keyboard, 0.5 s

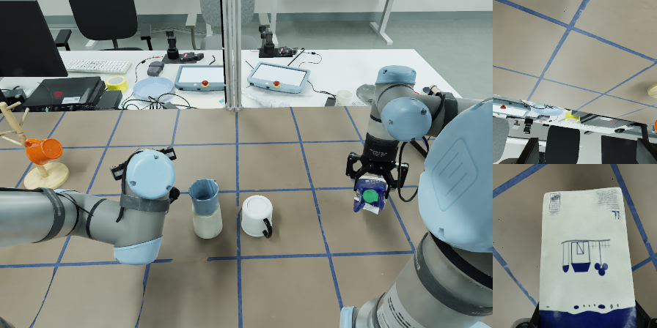R 330 625 547, 5 98 -19, 88 -13 -45, 74. L -258 546 582, -35 58 74, -88 5 -46, 88. Camera 773, 0 69 72, 100 -1 0

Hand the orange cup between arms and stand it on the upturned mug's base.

R> a4 f45 w25 i21 e2 l7 x40 L> a124 f5 w54 k9 q21 l9
